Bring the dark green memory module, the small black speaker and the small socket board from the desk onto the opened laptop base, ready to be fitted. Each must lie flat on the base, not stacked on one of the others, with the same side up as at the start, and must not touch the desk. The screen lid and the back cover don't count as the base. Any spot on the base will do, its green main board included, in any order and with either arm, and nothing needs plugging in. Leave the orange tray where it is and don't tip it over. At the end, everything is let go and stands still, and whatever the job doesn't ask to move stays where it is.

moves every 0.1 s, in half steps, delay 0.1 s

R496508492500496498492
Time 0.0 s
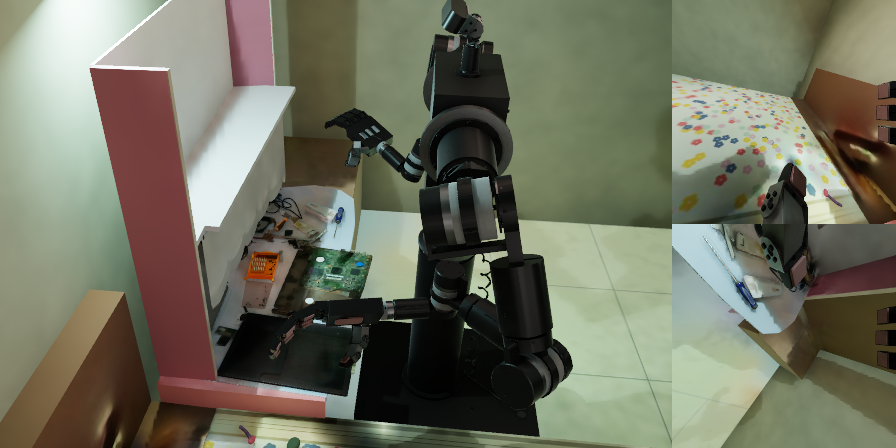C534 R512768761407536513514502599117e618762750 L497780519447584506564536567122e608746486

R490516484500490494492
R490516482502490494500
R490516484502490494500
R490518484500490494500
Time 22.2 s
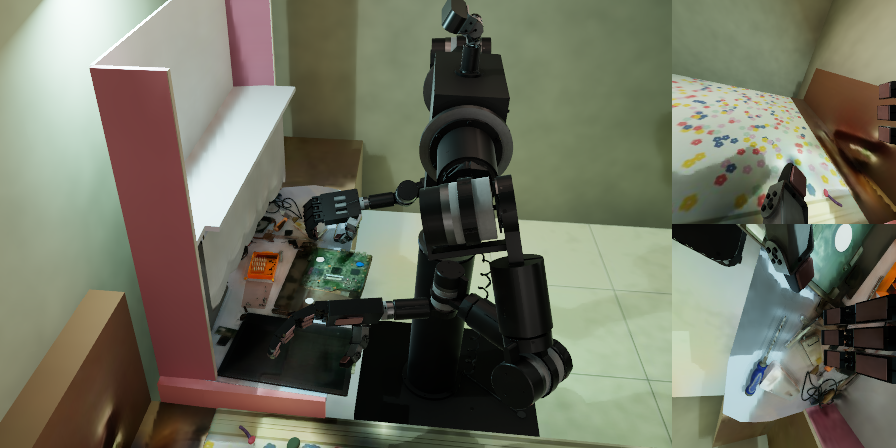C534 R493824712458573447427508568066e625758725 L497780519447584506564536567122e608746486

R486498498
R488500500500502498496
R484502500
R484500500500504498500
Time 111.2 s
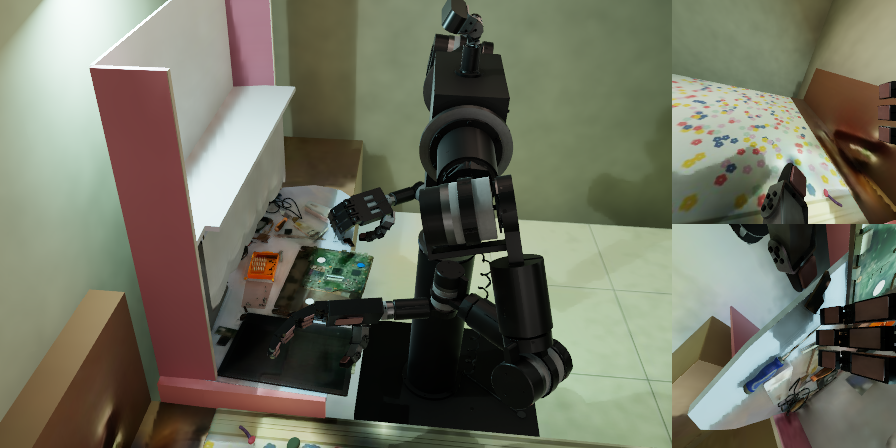C534 R515831722475569432404490525057e624753778 L497780519447584506564536567122e608746486

R504500504
R504500504
hold
hold
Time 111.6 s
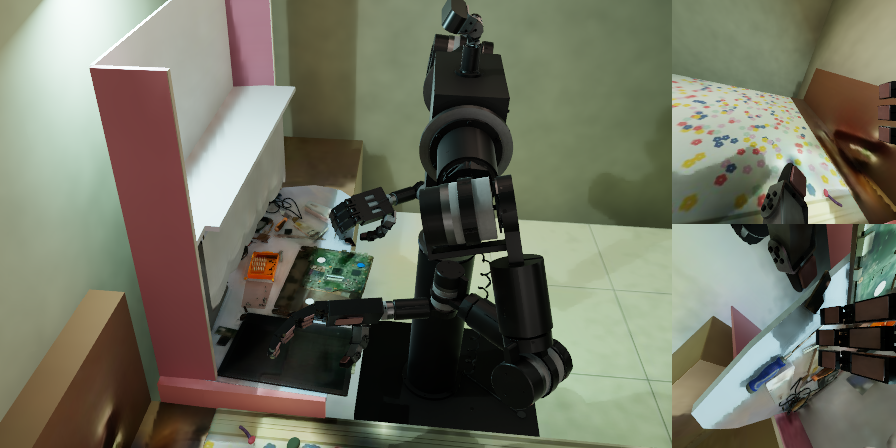C534 R516831722475569432404490525057e624753779 L497780519447584506564536567122e608746486

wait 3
R502498502498492506500
R504496506496482512500
R496500506498478512500
R490504504500478512500
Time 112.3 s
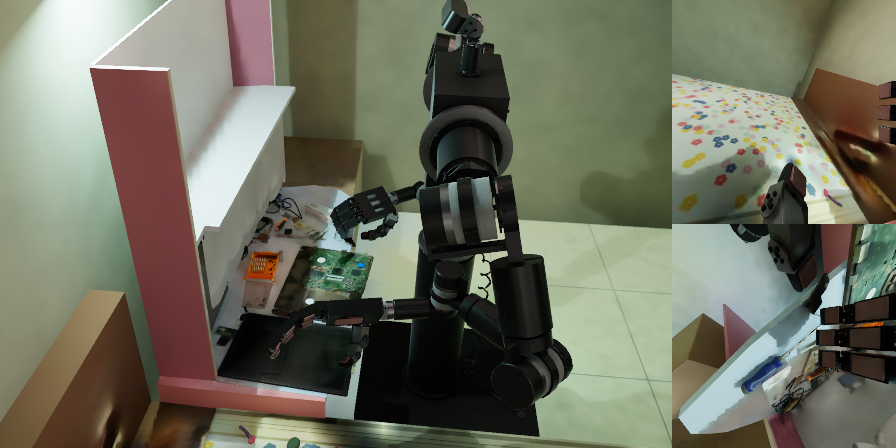C534 R516830723477566428403485517057e620753782 L497780519447584506564536567122e608746486

R490504500500482512500
R490502498498484510500
R490502498498486508500
R492504498500490508494
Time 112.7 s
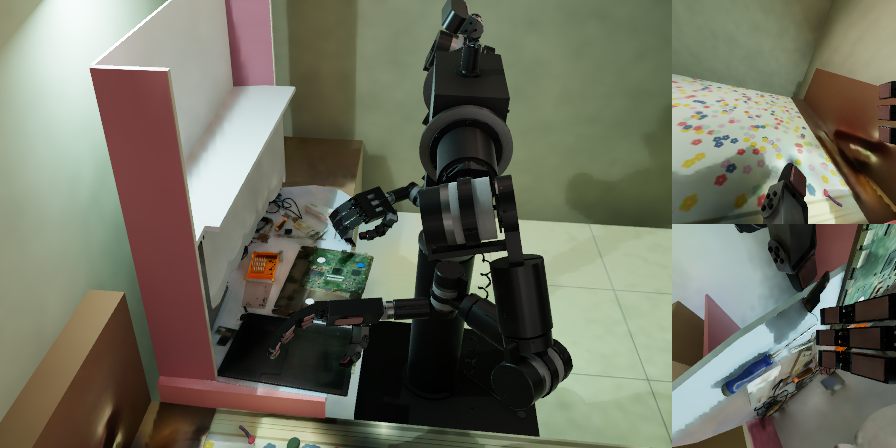C534 R515830723482563424403477504057e611754783 L497780519447584506564536567122e608746486

R494502496498492506494
R494502496498492504500
R494502498500492504500
R494502498500494504500
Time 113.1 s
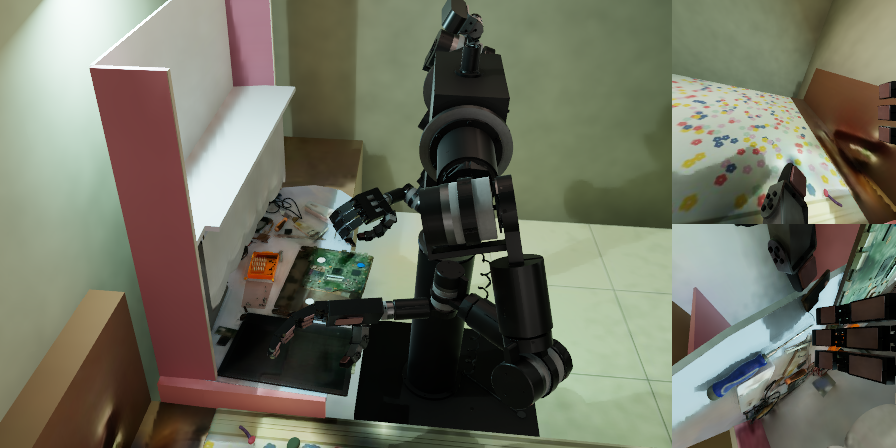C534 R513831722485561422404473497051e607757779 L497780519447584506564536567122e608746486

R494500498
R496500496500498502494
R498500496500496502494
R496502498500496502500
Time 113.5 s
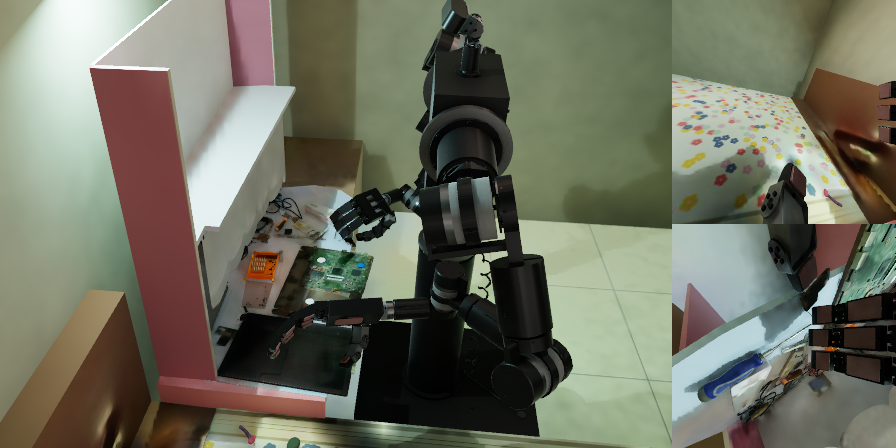C534 R513831722486561422404471494044e605758777 L497780519447584506564536567122e608746486

R496502498
R496502496498498502500
R496502496
R496502496500496502500
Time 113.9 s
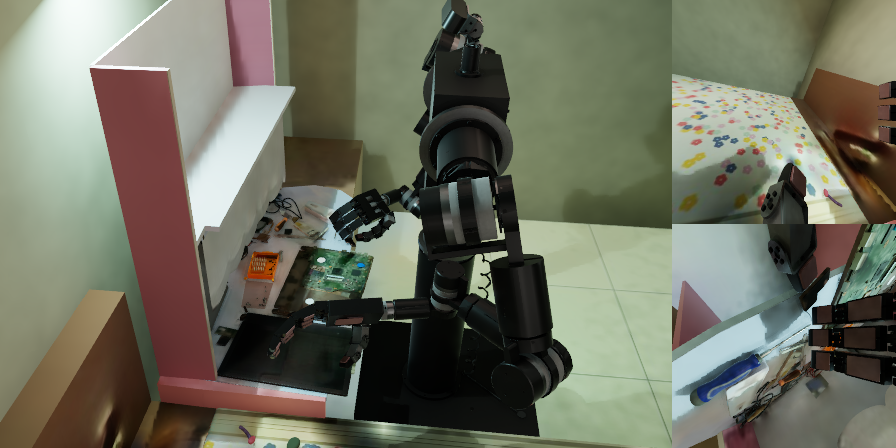C534 R512831721487560421405470493044e602759774 L497780519447584506564536567122e608746486

R496500496
R494500496500498502500
R498500498
hold
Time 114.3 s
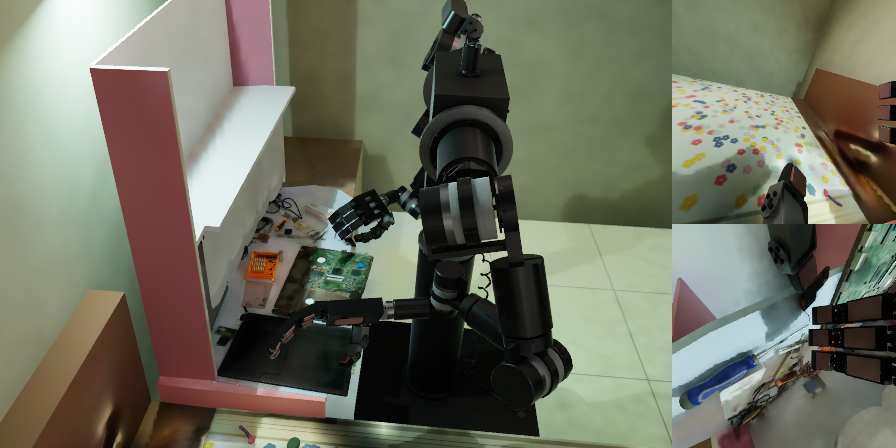C534 R511832720488560421406468491044e600760772 L497780519447584506564536567122e608746486

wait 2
R500500498
R500500496
R500500496
R500500496500500500494
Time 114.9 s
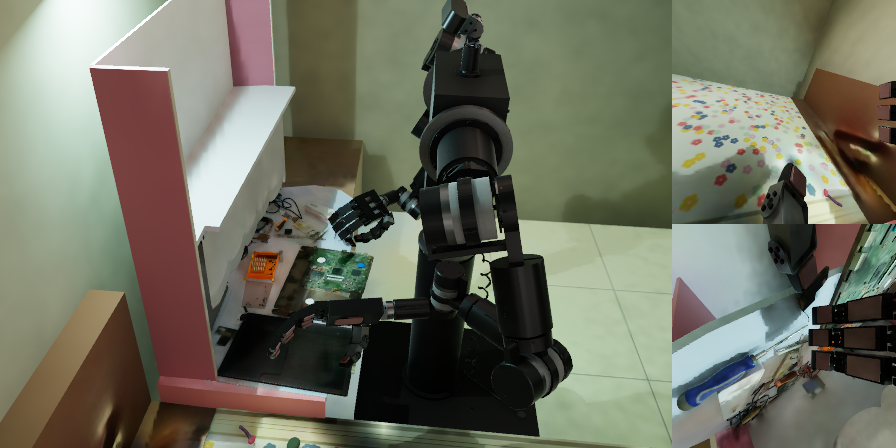C534 R511832720488560421406468491044e600760772 L497780519447584506564536567122e608746486

R500500494500500500494
R500500494
R498500496
R498500496
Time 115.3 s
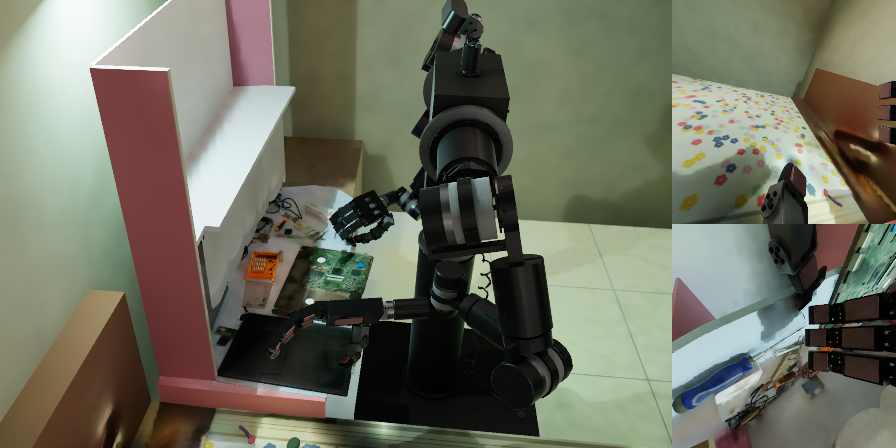C534 R511832719488560421406468491038e600760771 L497780519447584506564536567122e608746486

R500500494
R500500496502500500493
R500500500502500500493
hold
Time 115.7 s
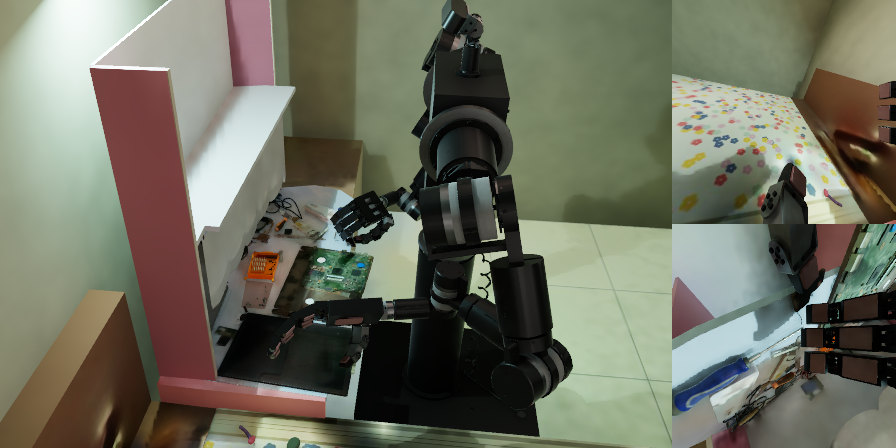C534 R511831718488560421406468490030e600760771 L497780519447584506564536567122e608746486

hold
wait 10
R500500500496500506500
R502502500494500512500
R500504496498500506494
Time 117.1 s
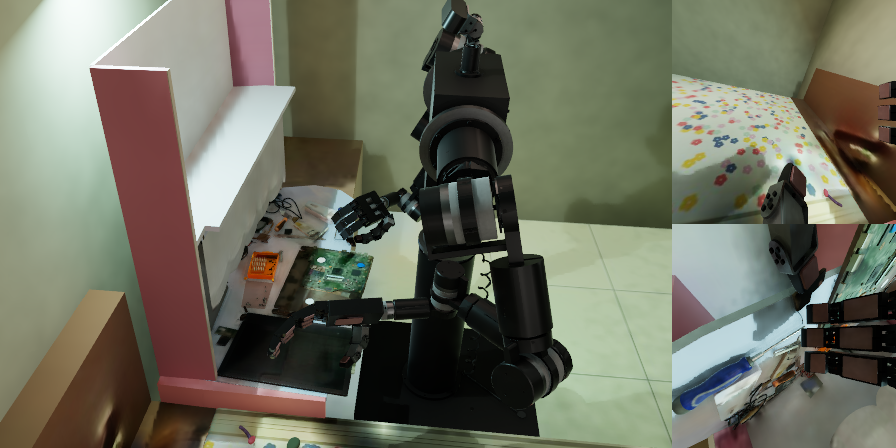C534 R511832719486558420407465491030e599761768 L497780519447584506564536567122e608746486

R498502496500500500494
hold
hold
hold
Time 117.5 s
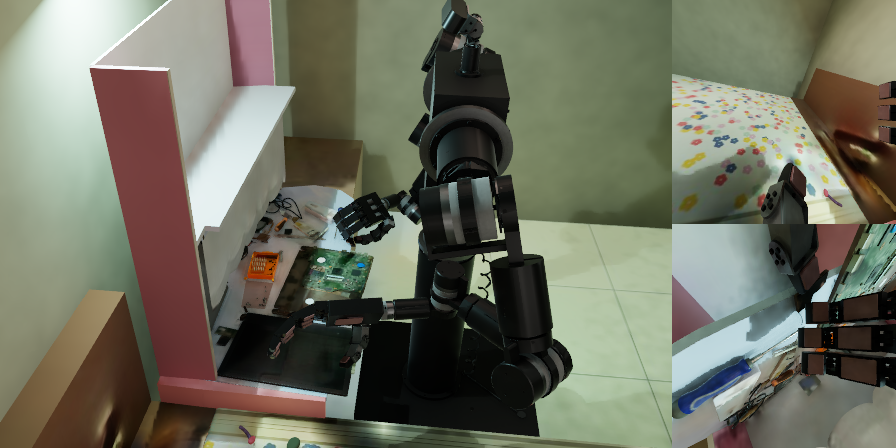C534 R511832718485558420407463491024e597762763 L497780519447584506564536567122e608746486

hold
R500500500500500500495
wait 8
R502498500
R502494500
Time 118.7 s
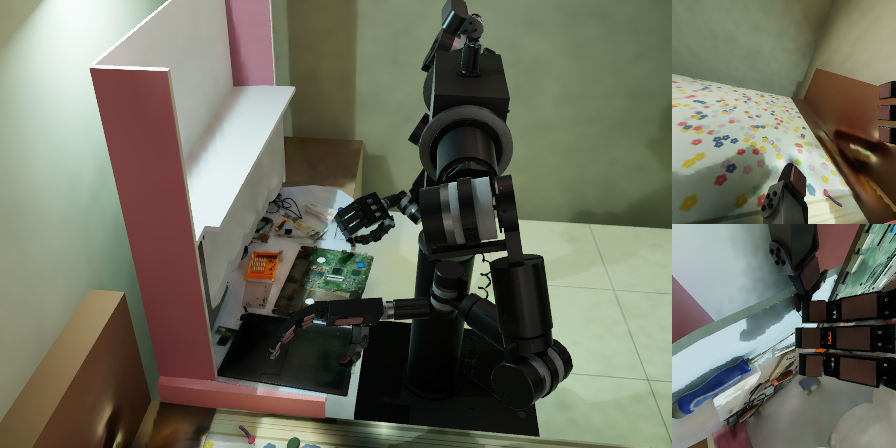C534 R511832718485558420407463491018e597762764 L497780519447584506564536567122e608746486

R500496502502500498512
R500500502502500494512
R500500500502502494511
R500498500502502494508
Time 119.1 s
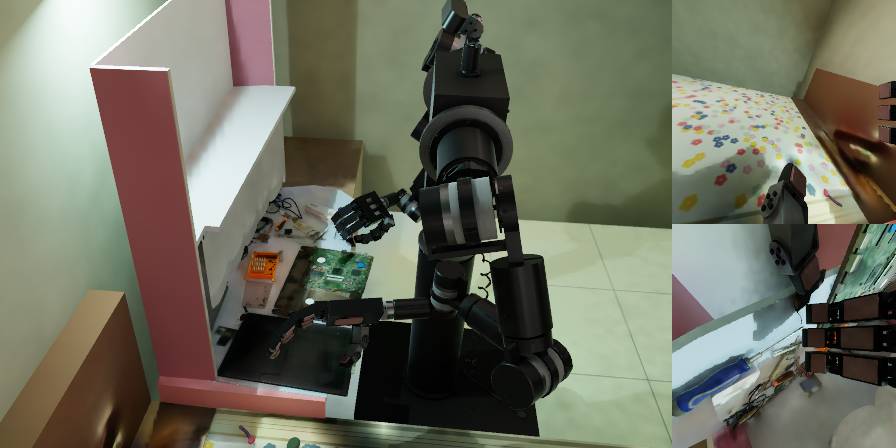C534 R511831718486559420406466491033e600761768 L497780519447584506564536567122e608746486

R502498500502500492510
R500498500502500494509
R500498500
Re498496512
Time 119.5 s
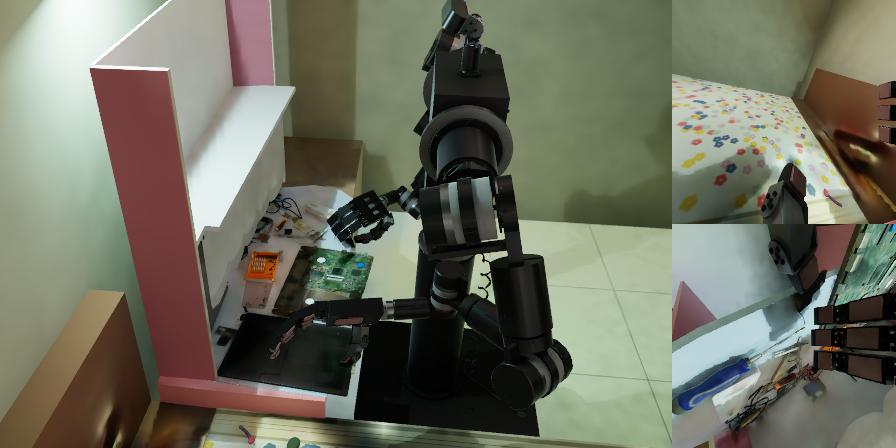C534 R511831718489561421405471491047e602759773 L497780519447584506564536567122e608746486

Re498496512
hold
hold
hold
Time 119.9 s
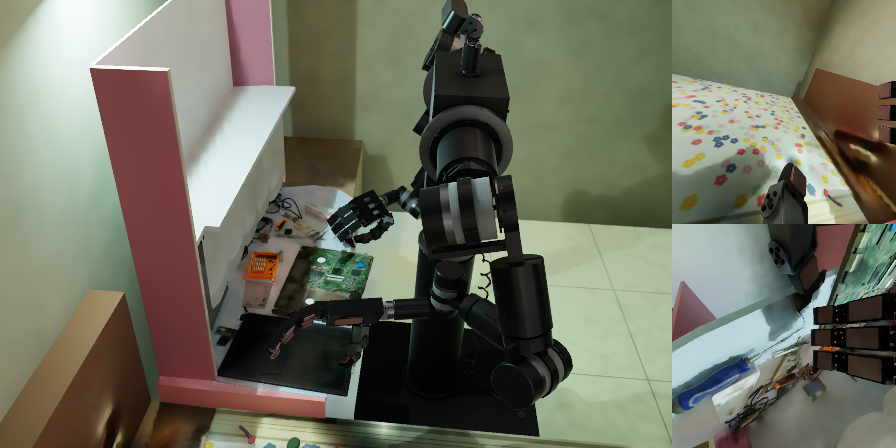C534 R511831718489561421405471491047e602759774 L497780519447584506564536567122e608746486

hold
hold
hold
hold
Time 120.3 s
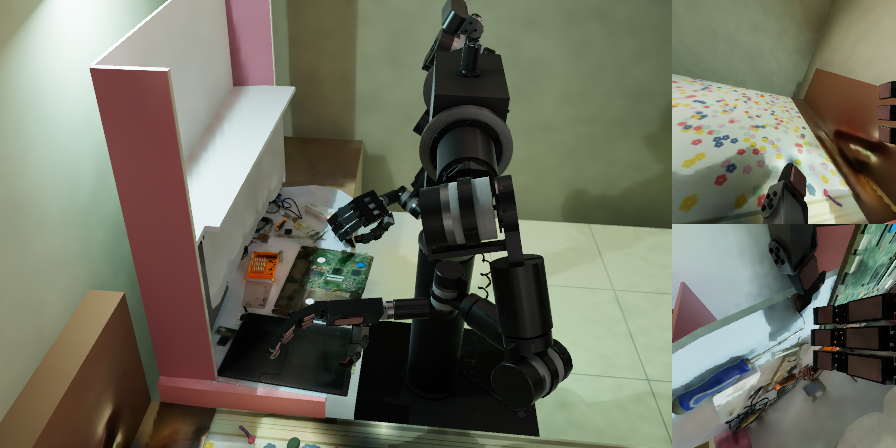C534 R511831718489561421405471491047e602759775 L497780519447584506564536567122e608746486

R500500500500500500494
R502502498500500500494
R502502496
R500500494
R500502496
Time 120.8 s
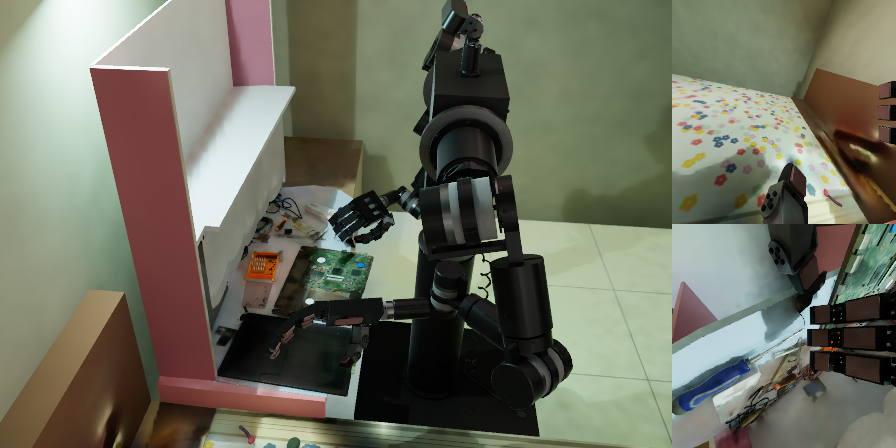C534 R511832718489561421405471491040e602759774 L497780519447584506564536567122e608746486

R502504500
R502504500
R500500500
R500500500
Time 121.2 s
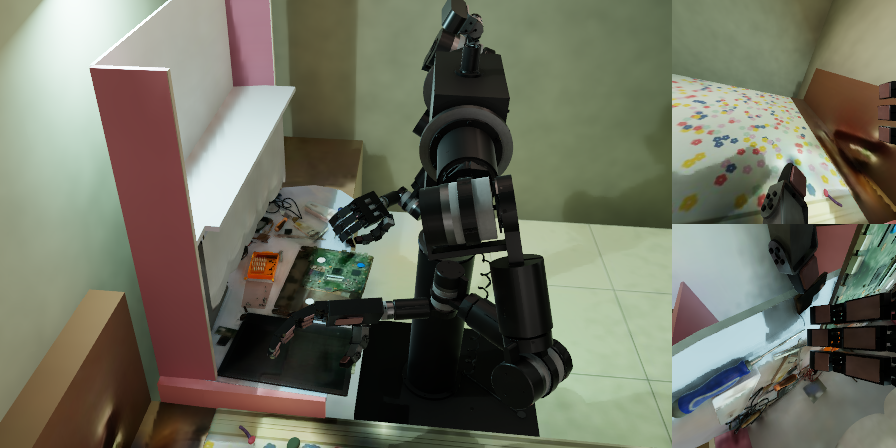C534 R511832717489561421405471491040e602759773 L497780519447584506564536567122e608746486

hold
hold
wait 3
R500500498
R500500498500500500494
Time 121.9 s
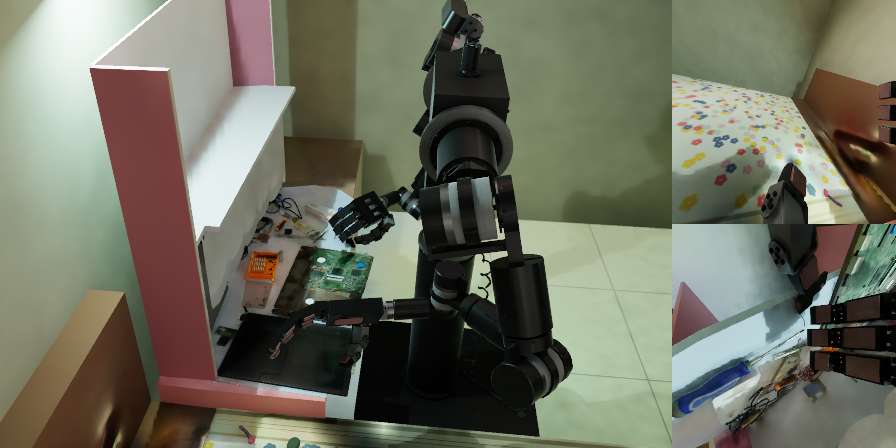C534 R511832717489561421405471491040e602759773 L497780519447584506564536567122e608746486

R500500498500500500494
hold
hold
hold
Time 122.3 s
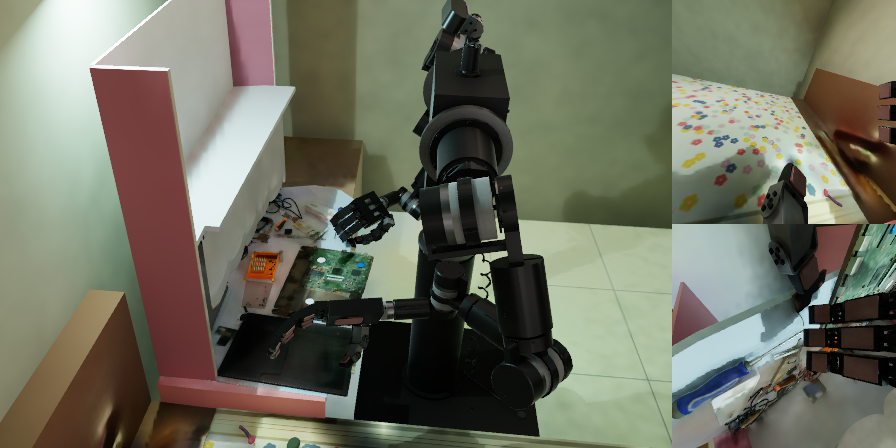C534 R511832717489561421405471491034e602759773 L497780519447584506564536567122e608746486

hold
hold
R500500500500500500493
R500500500500500500493
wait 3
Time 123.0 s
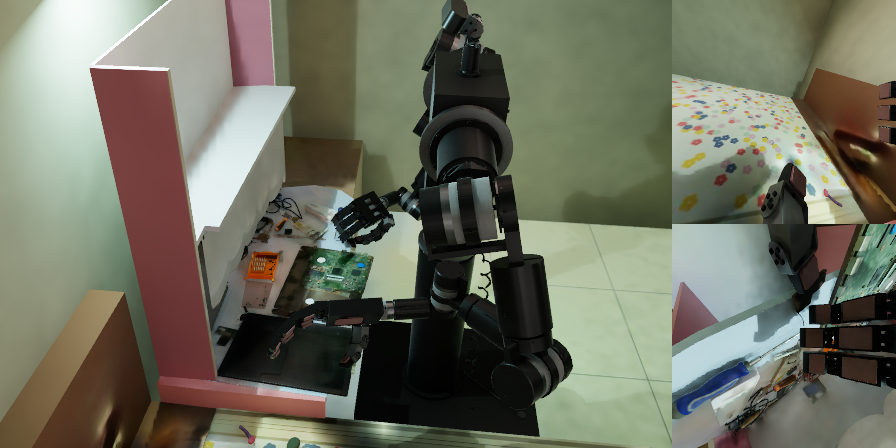C534 R511832717489561421405471491027e602759774 L497780519447584506564536567122e608746486

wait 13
R498494500
R494488500
R490488502500504500500
R488490500500508500500
R488490500500508500500
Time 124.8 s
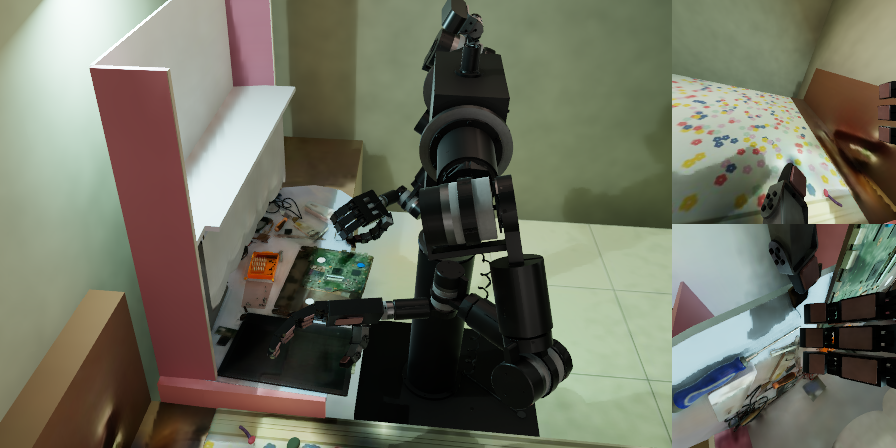C534 R510830717487561422405471493026e603758775 L497780519447584506564536567122e608746486

R488490500500508500500e504494514
R488490500500510500500e504494514
R490492498500508500500
R494496500
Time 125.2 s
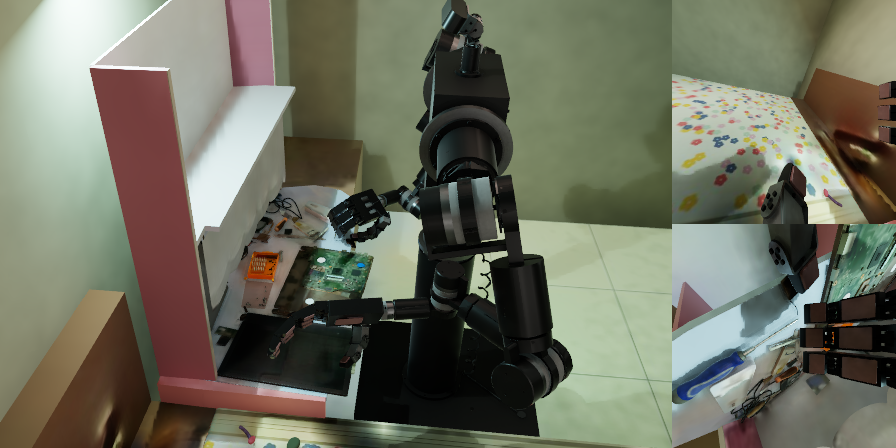C534 R507828717482561423404471500026e605758777 L497780519447584506564536567122e608746486

hold
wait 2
R510498500500496500510
R518498502500492498510
R516500502500492498500
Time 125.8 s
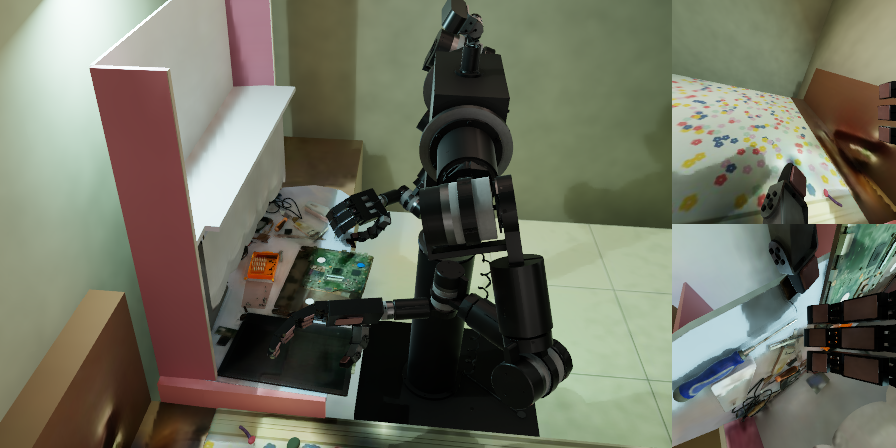C534 R508828717483561423404471499035e606757778 L497780519447584506564536567122e608746486

R514498502500494500514
R514498502500494498515
R512500502502492498500
R510500504502494500500
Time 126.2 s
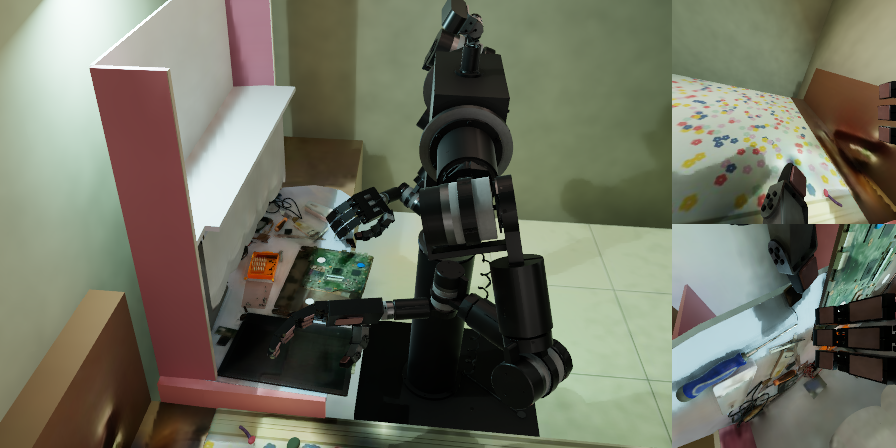C534 R511827717488561422404472493050e606756780 L497780519447584506564536567122e608746486

R506504502
R502508500
R500508500
R500508500
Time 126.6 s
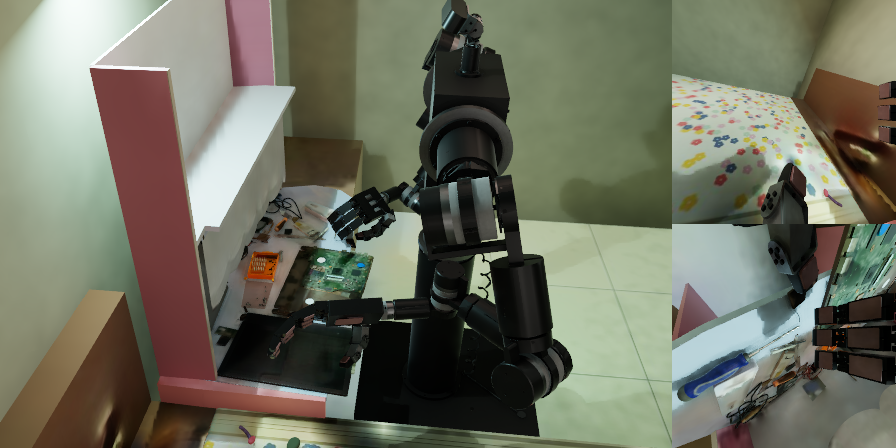C534 R512828718489562422404472492050e605756781 L497780519447584506564536567122e608746486

R500508498
R500506498
R500506500
R500506500
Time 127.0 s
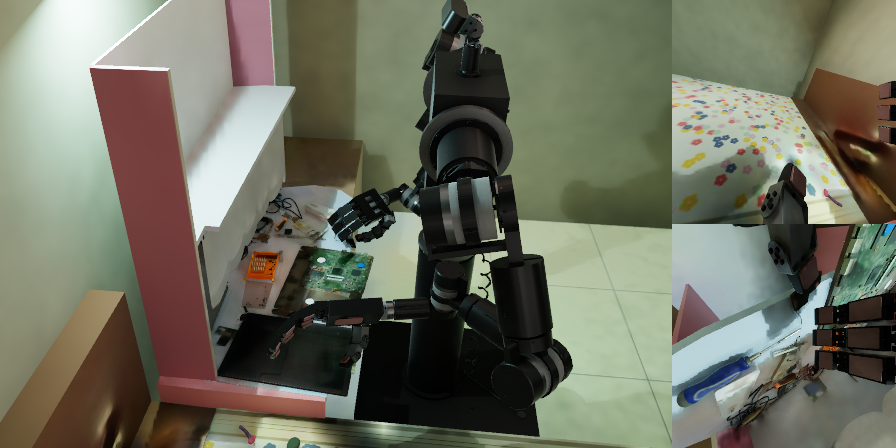C534 R512830717489562422404473492050e605757779 L497780519447584506564536567122e608746486

R500504500
R500504500
R500506500
R500504500
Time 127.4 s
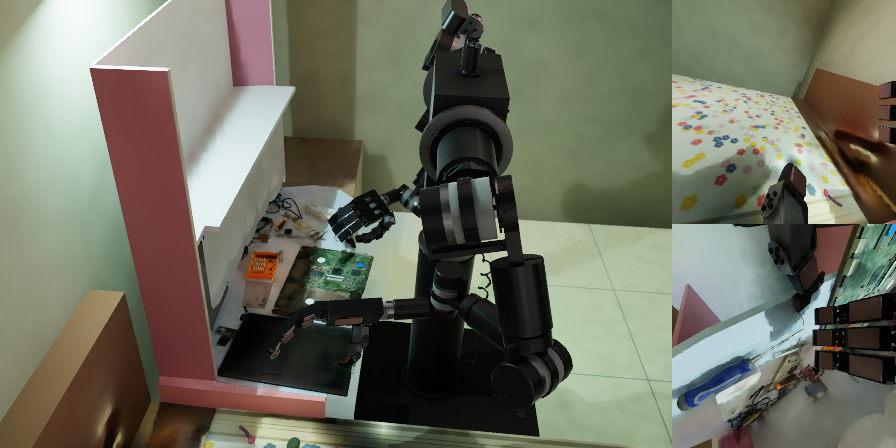C534 R512831718489562422404473492050e604758777 L497780519447584506564536567122e608746486

R500504498
R500504498
R500504500
R500504500
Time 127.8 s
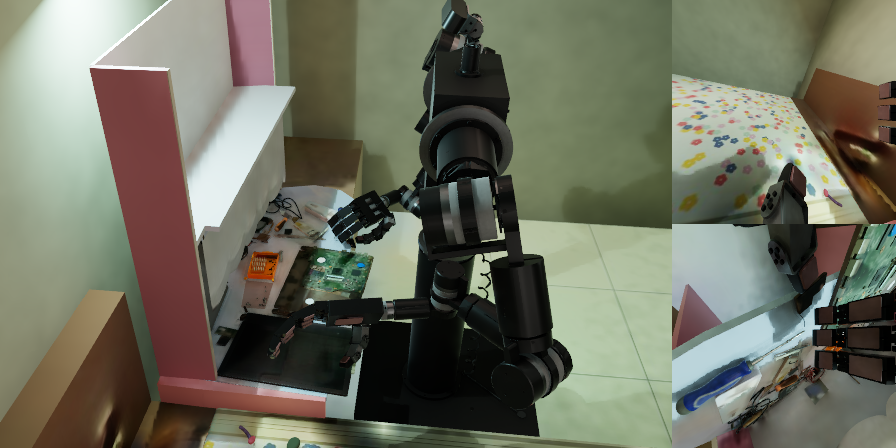C534 R512832717489562422404473492050e604758776 L497780519447584506564536567122e608746486

R500504500
R500504500
R500504500
hold
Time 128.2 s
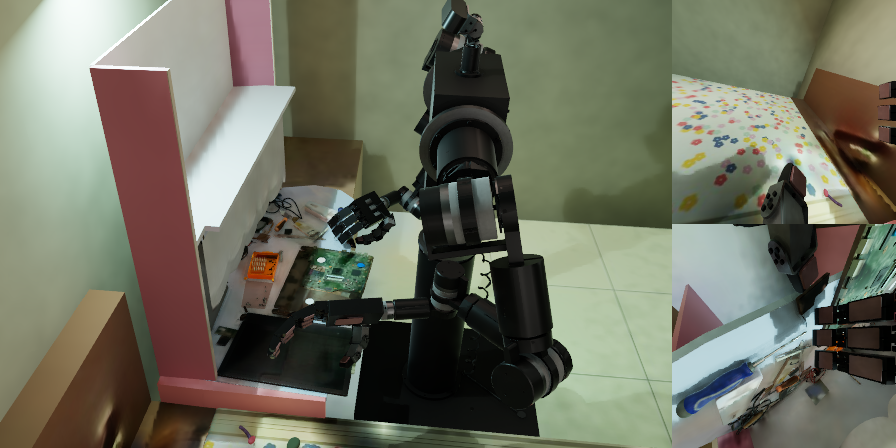C534 R512833718489562422404473492050e603759775 L497780519447584506564536567122e608746486

hold
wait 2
R498500496
R498500496
R498500496
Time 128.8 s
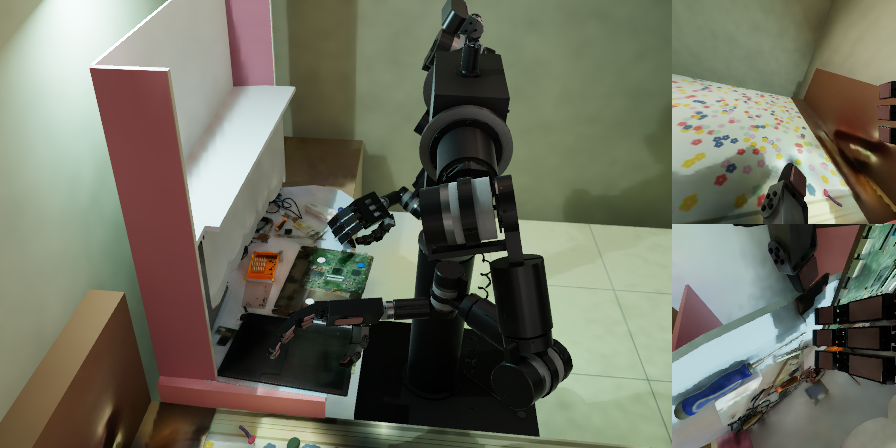C534 R512833717489562422404473491050e603759775 L497780519447584506564536567122e608746486

R498500496
R498500496500500500493
R498500496500500500493
R498500496
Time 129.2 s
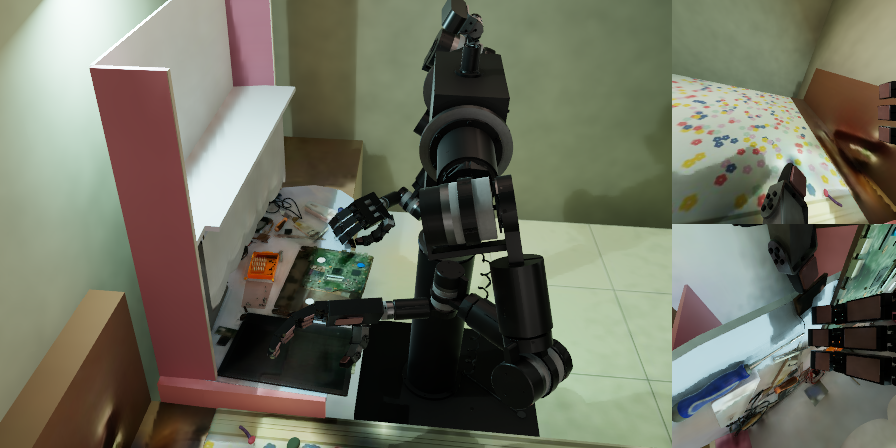C534 R512833716489562422404473491042e603759774 L497780519447584506564536567122e608746486

R498500494
R498500496
R498500498500500500493
R498498496500500500493
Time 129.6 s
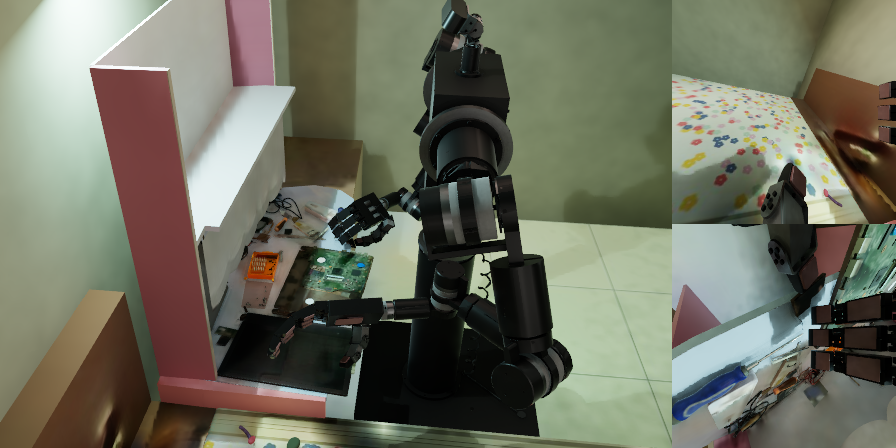C534 R511833715489562422404473491039e603759774 L497780519447584506564536567122e608746486

R498498496
R498500496
hold
hold
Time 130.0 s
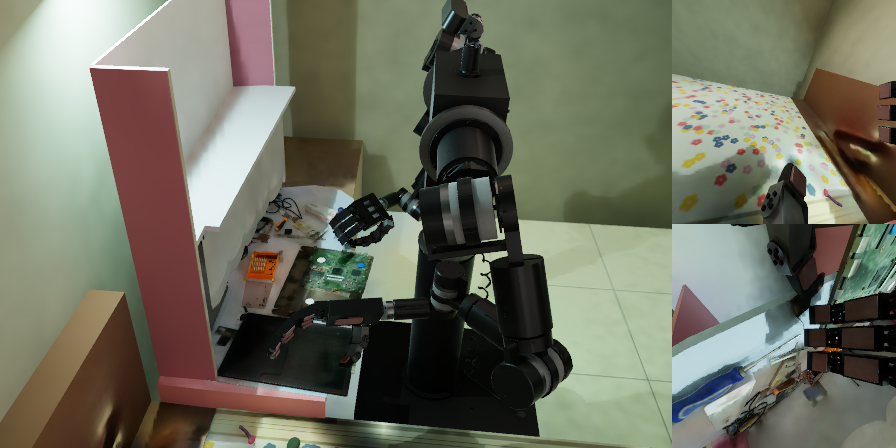C534 R511833715489562422404473491035e602759774 L497780519447584506564536567122e608746486

R500500500500500500492
R500500500500500500492
hold
hold
hold
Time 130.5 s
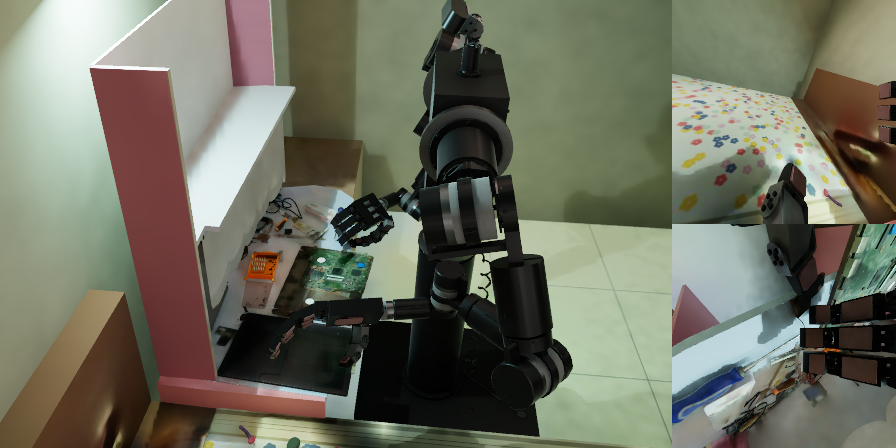C534 R511833714489562422404473491027e602759774 L497780519447584506564536567122e608746486

R500500500500500500492
R500500500500500500492
hold
hold
hold
